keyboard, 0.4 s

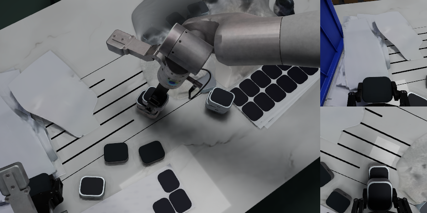R -8 783 406, -22 97 13, 51 0 86, 47. L -256 770 186, -34 60 72, 90 0 43, 58. Camera 864, 0 90 44, 100 0 0

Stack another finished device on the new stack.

R> a3 f3 w3 x45 L> x41
